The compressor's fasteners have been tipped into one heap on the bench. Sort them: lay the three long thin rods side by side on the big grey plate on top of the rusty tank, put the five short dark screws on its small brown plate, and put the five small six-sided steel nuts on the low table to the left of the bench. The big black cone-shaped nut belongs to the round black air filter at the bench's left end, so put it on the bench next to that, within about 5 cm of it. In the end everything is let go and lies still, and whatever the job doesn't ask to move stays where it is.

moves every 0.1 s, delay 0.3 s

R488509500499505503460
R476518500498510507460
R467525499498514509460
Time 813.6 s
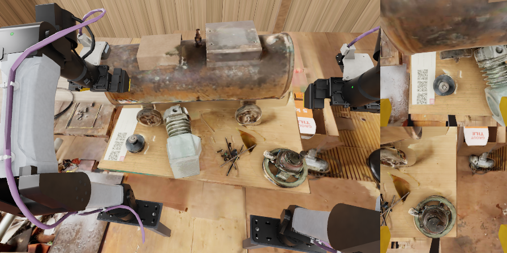C555 R581601336508590543599499484093 L434596359506586551599500489093

R467521498500518508465
R470517499502521507475
R472517500502522507492
R472519501501523507500
R472521502501524506500
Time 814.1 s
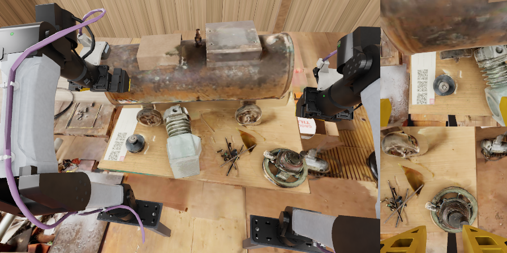C555 R569612335502594535597507477024 L434596359506586551599500489093

R472521502501524505500
R472520501502524505500
R473520501502524505500
R472520501502524504500
R472521502502524503500
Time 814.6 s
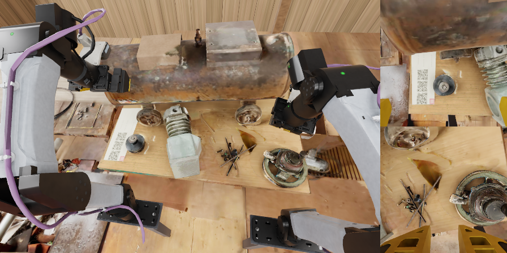C555 R554623334501596530590512458020 L434596359506586551599500489093

R472522503502524503500
R472526503501525502500
R472528502500525501500
R471527502501524500500
R472527501502524499500
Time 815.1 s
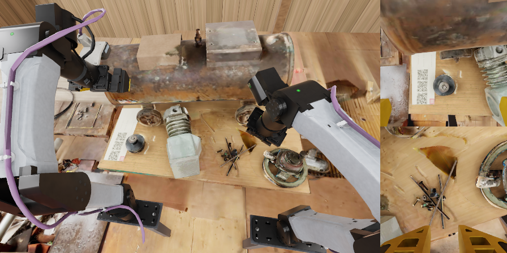C555 R540632332501596528578516440020 L434596359506586551599500489093

R476526500502523499500
R480524500502521498500
R486520501502518498500
R494512502503514498500
R500512502502510497500
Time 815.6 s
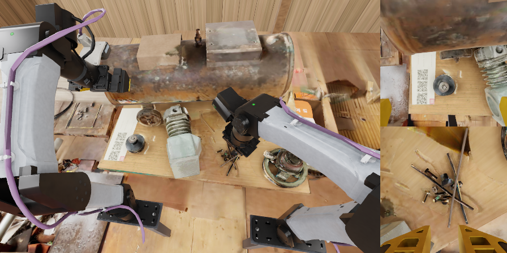C555 R526644331505597525563516424020 L434596359506586551599500489093

R504513501502507497500
R504516500501505496500
R504515499501503496500
R503513500501503496500
R503512500501502496500
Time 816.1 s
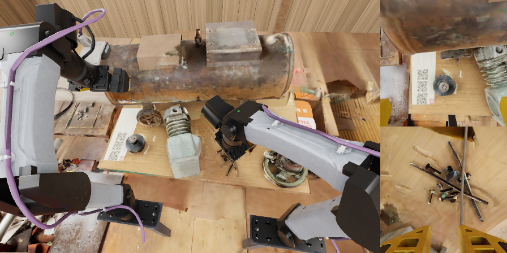C555 R522649331507597525553518417020 L434596359506586551599500489093

R504512500501502495500
R504512500500502495500
R505509500500502495500
R505506500500502496500
R506504499500502496500
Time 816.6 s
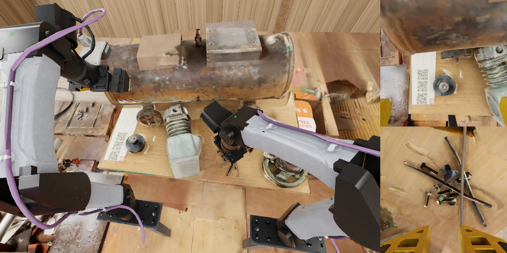C555 R521653331507596525552518416020 L434596359506586551599500489093

R506503498500501495500
R507503498500501495500
R507504498500501495500
R506503498500501496500
R504502498500501497500
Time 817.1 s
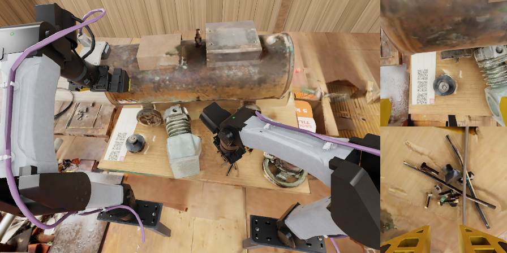C555 R521654332507596526551519416020 L434596359506586551599500489093

R503501499
R502501499
R502501499
hold
hold
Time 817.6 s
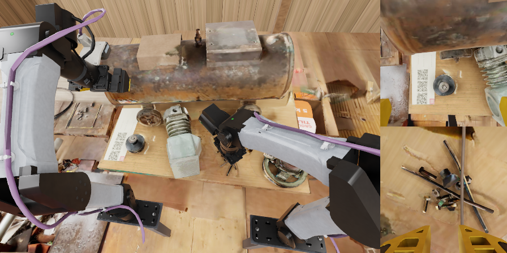C555 R522655332511596527551518416020 L434596359506586551599500489093

hold
R499512496496499497500
R499522494494499495500
R498527493493499494500
R499523495494499495500
R498516499496500497500
R498511501
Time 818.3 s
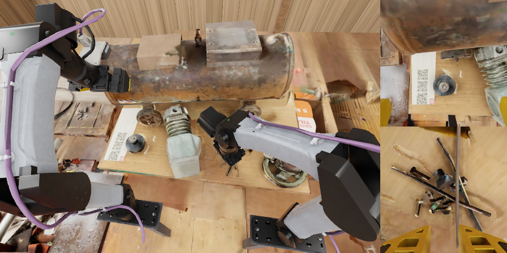C555 R522660330515596522552511415020 L434596359506586551599500489093

R498509501498500499500
R498508500498500499500
R499509500
R499507500499500499500
R498505501499500500500
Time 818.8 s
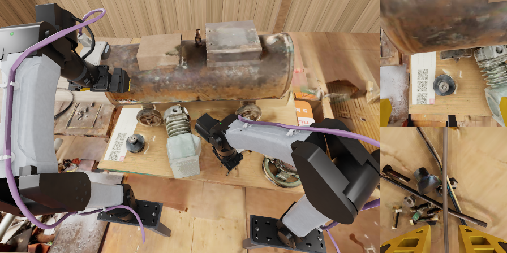C555 R523666328520597515553502415020 L434596359506586551599500489093

R499505500498500499500
R499505500
R499504500
R498502501
R498502501
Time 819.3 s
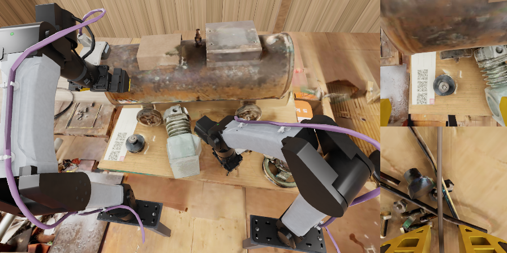C555 R524669328523597512553498415020 L434596359506586551599500489093

R498502501
R498502501
R498501500
R498501500
hold
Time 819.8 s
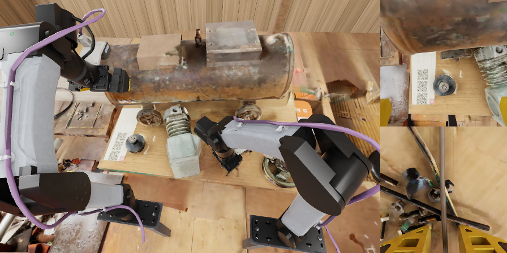C555 R524670328523597512553498415020 L434596359506586551599500489093

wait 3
R500500500499500500495
R500500500499500500495
R500500500499500500494
R500499500500500500495
R500499500500500500495
R500499500500500500495
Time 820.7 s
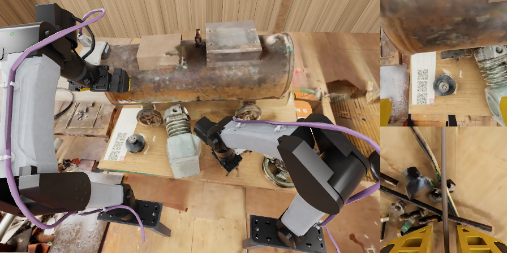C555 R523670328523597512553498415015 L434596359506586551599500489093

R499499500500500500495
R500499500500500500495
hold
hold
hold
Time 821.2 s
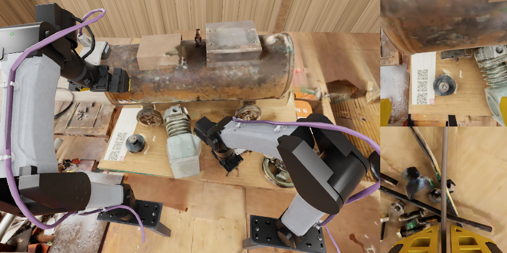C555 R523670328523597512553498415005 L434596359506586551599500489093

R498494501501500501507
R497490503503500503500
R495480505505500505500
R493471506508500507500
R491452504509500509500
R490438500509500508500
R492434495507500507500
R496437489505500505500
R503458488
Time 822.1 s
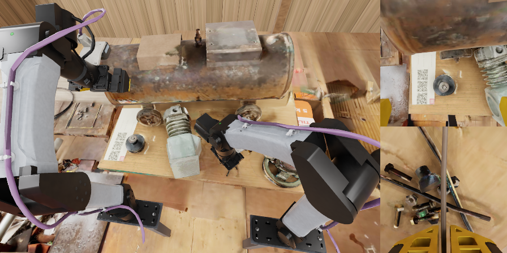C555 R522663329518597518553505415005 L434596359506586551599500489093

R505475490
R505487493
R502490496
R500489499
R499489500
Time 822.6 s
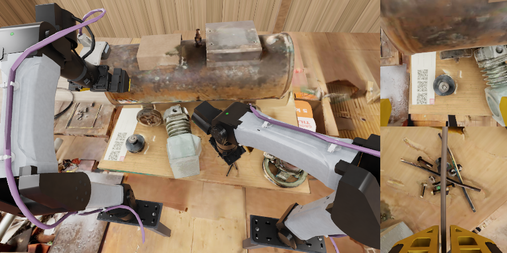C555 R520648327514596522553512416005 L434596359506586551599500489093

R499489501
R499491501
R499495501
hold
hold
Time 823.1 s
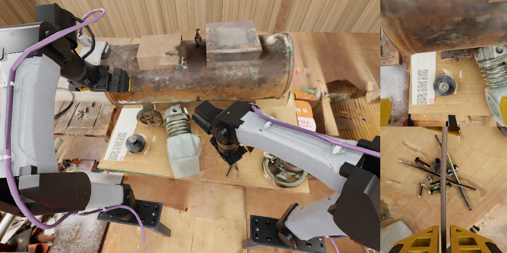C555 R520646326514596523552512416005 L434596359506586551599500489093

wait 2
R503487503501494502500
R507473505502488505500
R510460507504482507500
R513455507505479508500
R513457506505476506500
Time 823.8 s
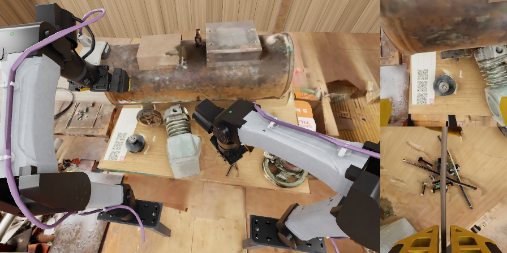C555 R520643327512596524554514417005 L434596359506586551599500489093

R511461505504474504500
R510461506505473502500
R509460507507473502500
R508460509509473501500
R508459510511473500500
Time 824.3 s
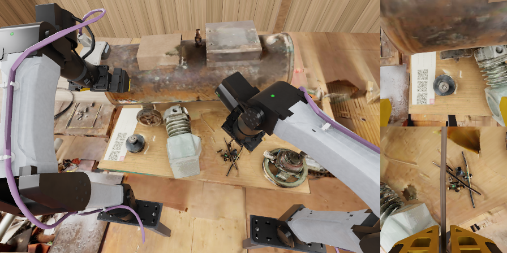C555 R525625330496594534568527432005 L434596359506586551599500489093

R507459514512472499500
R506459517513472498500
R506461521514471496500
R504463525514471495500
R503468531514471493500
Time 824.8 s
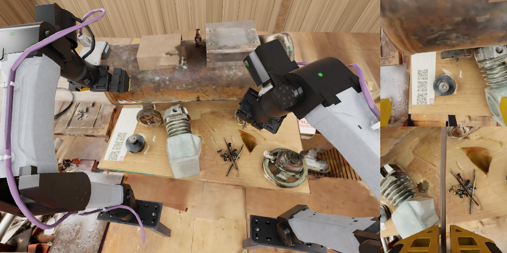C555 R530608334486590542583534456005 L434596359506586551599500489093

R502472535514471492500
R502474538514471491500
R502474541515471490500
R502475544516471490500
R503477545516471489500
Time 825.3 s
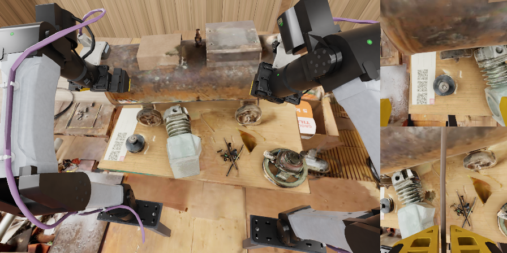C555 R535592343479583552594532488005 L434596359506586551599500489093

R503479547516472489500
R503481549516473489500
R500485551516474489500
R498489552516476490500
R492494553515480492500
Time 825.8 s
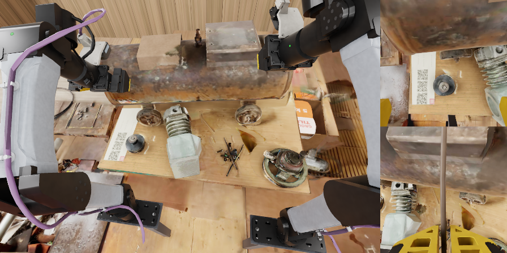C555 R539581358473576559596518519005 L434596359506586551599500489093

R488498555514484494500
R485499557514487496500
R484505556512490498500
R484509552510492500500
R483511545508494501500
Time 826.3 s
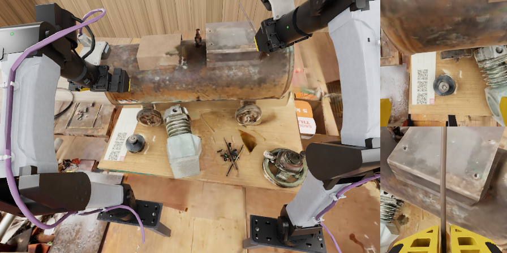C555 R538579373470572562591503541005 L434596359506586551599500489093

R484508541508495501500
R486503536508496502500
R490502532508496502500
R493503528507497502500
R494505526506497501500
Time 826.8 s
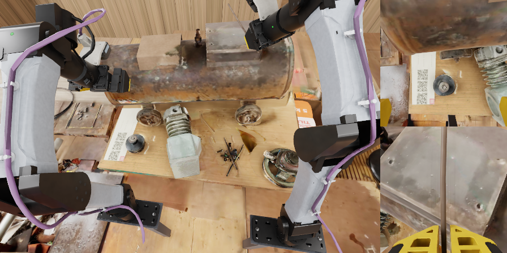C555 R535585384468573561589501545005 L434596359506586551599500489093

R494508527505497501500
R494511527504497501500
R494510527504497501500
R494507525505497501500
R494505524506497502500
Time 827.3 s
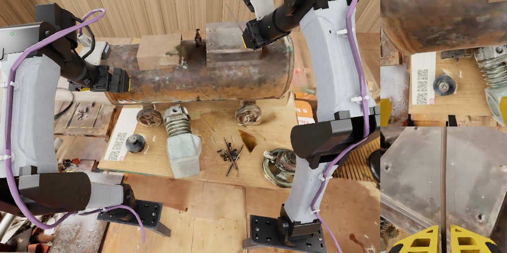C555 R534587387468573561589501545005 L434596359506586551599500489093

R494504523506497502500
R494505523505497501500
R494506522505497501500
R495506521505497501500
R495504520505497501500
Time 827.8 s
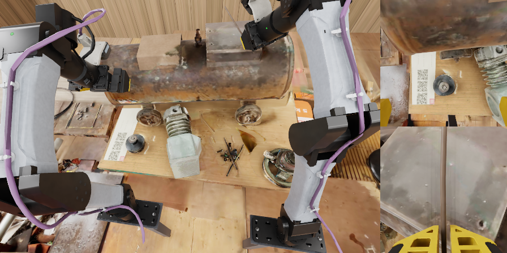C555 R534589388468574560589501545005 L434596359506586551599500489093

R495504520505497501500
R495504520505497501500
R495504520505497501500
R495503519505497502500
R495501515505498502500
R497498510504499502500
R498499506
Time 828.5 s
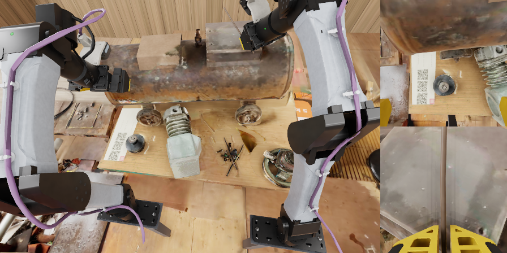C555 R534590391468574560589501546005 L434596359506586551599500489093

R500500503
hold
hold
R501502500
R501502500
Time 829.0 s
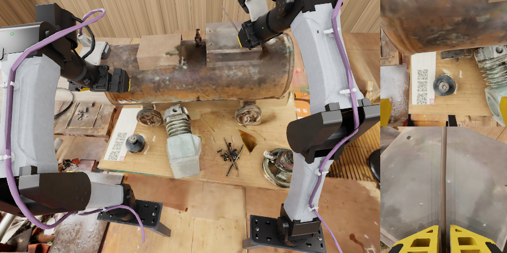C555 R532590394466570562588501548005 L434596359506586551599500489093

R501502500
R501502499
R501502499
R501501499
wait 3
R501501499499500499515
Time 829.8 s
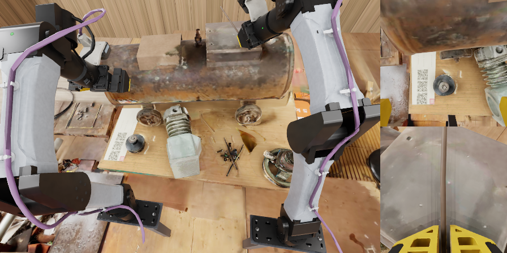C555 R532590394465570562588501548005 L434596359506586551599500489093

R501501499499500499515
R501500499499500500509
hold
R501497498
R501497498
R501493497502500500500
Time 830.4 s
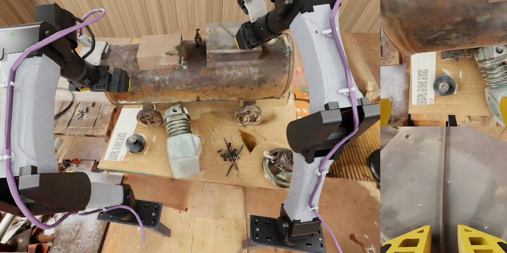C555 R532591394466571562588501548019 L434596359506586551599500489093

R501489495
R501481491505500500500
R502473486507500500500
R500471475507502501500
R499467462507504501500
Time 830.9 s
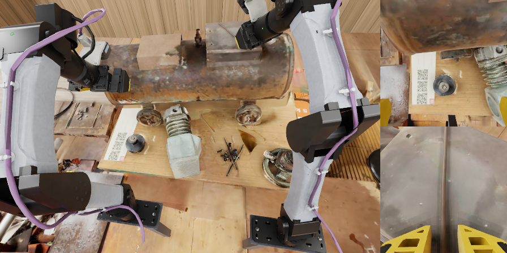C555 R532590394466571562588501548019 L434596359506586551599500489093

R496473453507506502500
R492480454508507503500
R493492458507508503500
R495502467506509503500
R496509473506510503500
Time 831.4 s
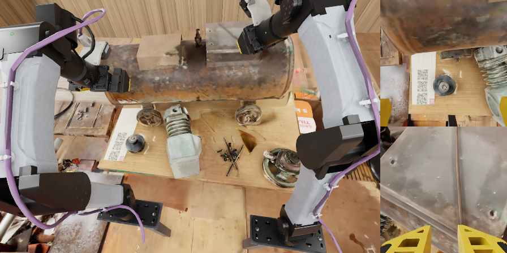C555 R532588384468572561589501546019 L434596359506586551599500489093

R497512474506510503500
R497513475506510503500
R497512476507509503500
R497514478506509503500
R498517478506509503500
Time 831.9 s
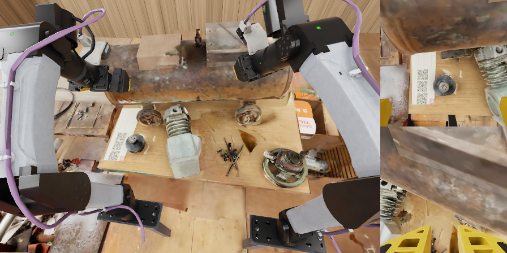C555 R529598366473575560592503538019 L434596359506586551599500489093

R498518478506509503500
R499519477506509503500
R499518477506508503500
R500519477506508503500
R501520477506508503500
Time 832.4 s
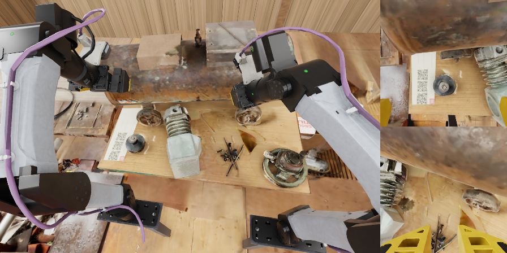C555 R527611353478577559595503531019 L434596359506586551599500489093

R501522477506508503500
R502522477505508502500
R503523477505508502500
R504524478505508502500
R505526478506507502500
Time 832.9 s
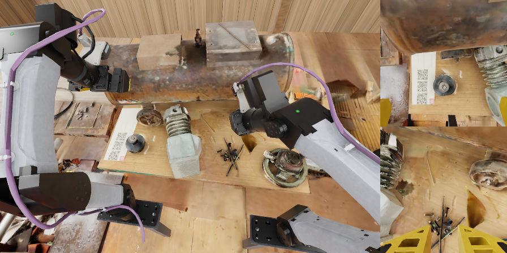C555 R526624341482579559596503526019 L434596359506586551599500489093

R505526479506507502500
R506527480506507502500
R506527481506506501500
R506527482505506501500
R505517490506506502500
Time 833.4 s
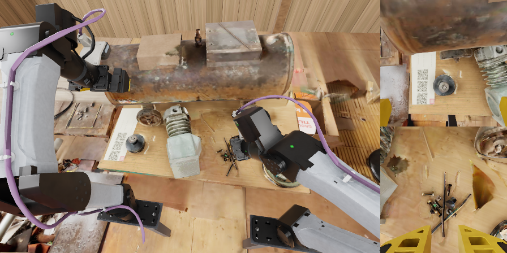C555 R527637329486580558597501523019 L434596359506586551599500489093

R505515494506506502500
R505515496506505502500
R504517495506504502500
R504511498506504502500
R502507502506504503500
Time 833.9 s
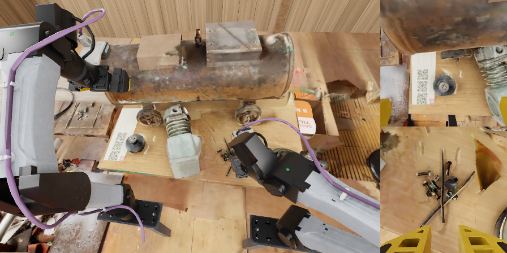C555 R529648322489581558598498520019 L434596359506586551599500489093

R501506504506503503500
R502508503505502503500
R502509502505502502500
R501509502505502502500
R501508503505502503500
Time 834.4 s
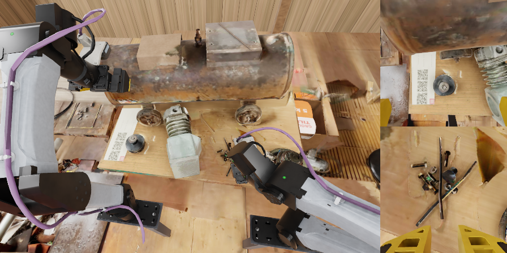C555 R529653320491580559598498518019 L434596359506586551599500489093

R501508503505502502500
R501507503504502502500
R501504503504502502500
R502503502504502502500
R502503502504502501500
